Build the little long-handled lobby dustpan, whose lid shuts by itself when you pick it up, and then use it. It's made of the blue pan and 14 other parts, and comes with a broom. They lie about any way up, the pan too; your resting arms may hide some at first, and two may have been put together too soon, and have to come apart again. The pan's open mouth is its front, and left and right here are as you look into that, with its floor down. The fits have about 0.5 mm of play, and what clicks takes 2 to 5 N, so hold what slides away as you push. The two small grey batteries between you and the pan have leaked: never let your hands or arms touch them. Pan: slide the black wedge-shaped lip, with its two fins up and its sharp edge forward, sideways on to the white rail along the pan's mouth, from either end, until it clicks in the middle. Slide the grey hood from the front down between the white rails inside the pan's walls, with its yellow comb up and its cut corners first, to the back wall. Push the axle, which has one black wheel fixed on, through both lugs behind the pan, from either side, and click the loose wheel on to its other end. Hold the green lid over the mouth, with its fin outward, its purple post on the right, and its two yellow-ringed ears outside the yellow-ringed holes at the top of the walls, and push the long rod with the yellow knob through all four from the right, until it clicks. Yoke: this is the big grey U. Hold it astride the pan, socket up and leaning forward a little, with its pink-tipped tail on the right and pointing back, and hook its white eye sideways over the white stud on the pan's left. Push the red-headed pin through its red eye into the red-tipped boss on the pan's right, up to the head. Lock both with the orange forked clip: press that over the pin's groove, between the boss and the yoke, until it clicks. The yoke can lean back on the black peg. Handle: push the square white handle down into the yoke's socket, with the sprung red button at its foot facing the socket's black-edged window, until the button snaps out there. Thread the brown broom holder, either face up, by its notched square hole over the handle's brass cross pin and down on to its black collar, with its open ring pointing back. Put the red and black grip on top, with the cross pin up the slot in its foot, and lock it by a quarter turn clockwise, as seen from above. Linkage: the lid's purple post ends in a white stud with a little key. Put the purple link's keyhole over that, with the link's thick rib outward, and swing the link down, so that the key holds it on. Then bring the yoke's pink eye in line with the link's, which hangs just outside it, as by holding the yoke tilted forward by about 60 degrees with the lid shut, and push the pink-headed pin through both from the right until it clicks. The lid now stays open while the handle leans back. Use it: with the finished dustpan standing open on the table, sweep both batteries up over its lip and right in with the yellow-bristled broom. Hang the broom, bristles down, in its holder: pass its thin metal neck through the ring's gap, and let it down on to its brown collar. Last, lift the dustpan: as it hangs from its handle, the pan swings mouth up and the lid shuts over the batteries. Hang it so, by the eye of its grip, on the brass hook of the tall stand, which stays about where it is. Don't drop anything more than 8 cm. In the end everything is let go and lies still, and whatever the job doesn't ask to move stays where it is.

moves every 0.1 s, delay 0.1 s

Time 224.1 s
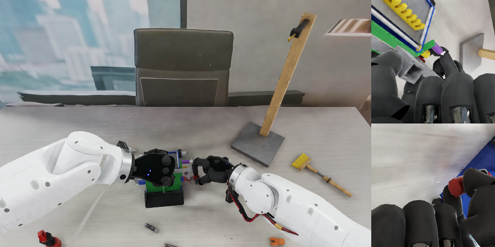C547 R512664345416552484506479402013e591599257 L487640334496591542599500510017e396586259

R497500499
hold
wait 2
R497500500
R496500500 L501500500
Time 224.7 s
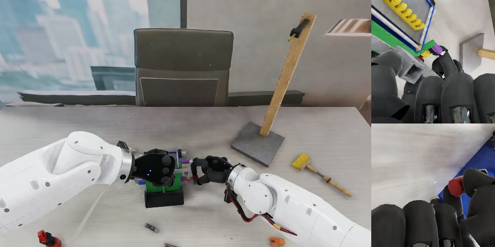C547 R511664345416552484506479402013e591599257 L487640334496591542599500510017e396586259

R496500499
R496501499
R495501499
R494500499
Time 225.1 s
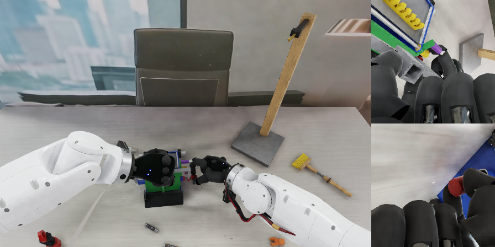C547 R510664345416552484506479402012e591599257 L487640334496591542599500510017e396586259

R497500499
hold
hold
hold
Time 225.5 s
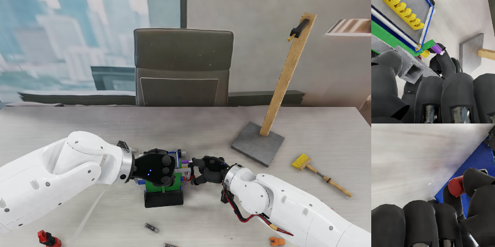C547 R509664345416552484506479402012e590599257 L487640334496591542599500510017e396587259

R500500500
hold
R501501500500500500514
R503501500500500500508
R502501500500500500514
R502500501500501500510
R502500501500500500505
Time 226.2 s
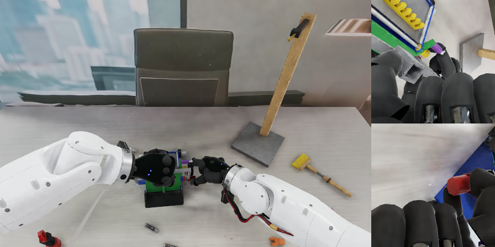C547 R509664345416552484506479402021e590599257 L487640334496591542599500510017e396587259

hold
hold
hold
R507499501 L499499506494500499490
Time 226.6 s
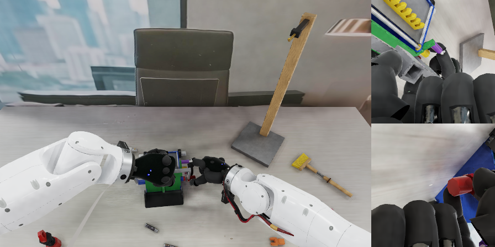C547 R509664345416552484506479402023e590599257 L487640334496591542599500510017e396586260

R512498501 L499497511488500499490
R522497502 L499497515487500500490
R526497503 L499498514490499500490
R525498503 L499498511492499500490
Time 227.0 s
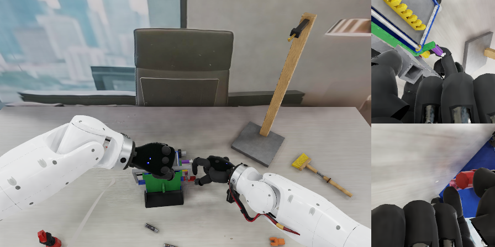C547 R514663345416551483507479402024e592598257 L487640337498596527600500510017e400585265

R518499502 L499499508495500500490e503490513
R509500502 L499499511492500500490e506486518
R504500501 L497500513489500500490
L497500512492499500490
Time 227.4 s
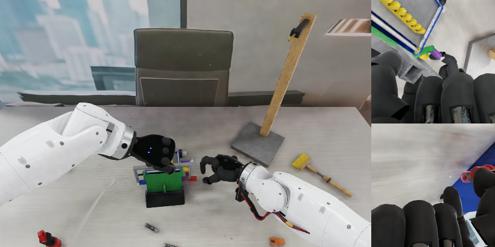C547 R520663345416552483506479402024e595596256 L487639340499599515600499509017e403582271

L498500510493499500490
L498501509493500500490e509486516
L498501510493499501490e510484518
L496501510493500502490
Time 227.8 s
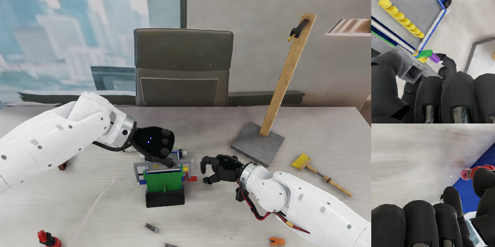C547 R520663345416552483506479402024e595596256 L487639344501600503599499510017e407579277

L498502507496500501490
L499504504
L499503501
L499503501e499494503
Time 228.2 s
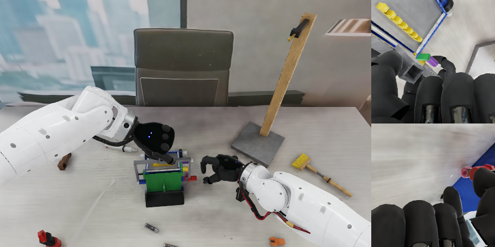C547 R520663345416552484506479402024e595596256 L487639345500600498600500510017e410576281

L499503501e499494503
L496503501
L496502501
L497502501
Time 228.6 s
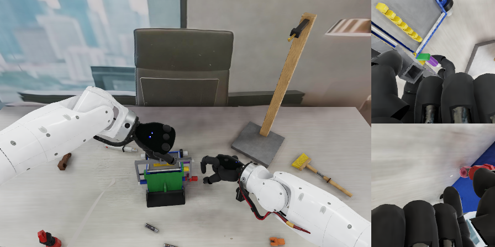C547 R520663345416552484506479402024e595596256 L487640346501600498600500510017e410575282

L497502501
L497502501
L498502500
L498501500
L498501500
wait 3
R496497503498507495483
R493493506497513490483
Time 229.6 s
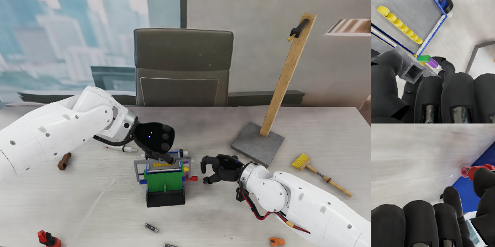C547 R520663346417553485503478402020e595596256 L487640346500600499600500510017e410575282

R487496502498510493486
R488503500499505497494
R491506499499502498500
R492506499
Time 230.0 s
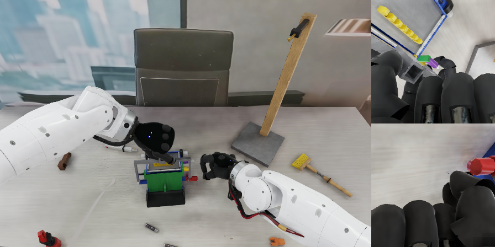C547 R517662348421560494489476404000e595597255 L487640346500600499600500510017e410575282

R493506499
R495505499
R495502499
R495501499
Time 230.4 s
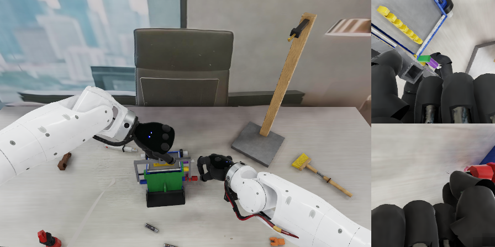C547 R515664347421561494489476404000e593598256 L487640346500600499600500510017e410575282

R494501499
R494500499
R494500499
R494500499
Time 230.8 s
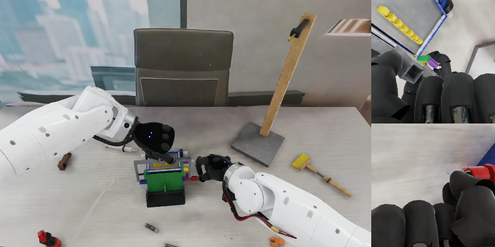C547 R514664347421561494488476404000e592599256 L487640346500600499600500510017e410575282

R495500499
R496500499
R496500499
R496500499
R496500499
R497500499
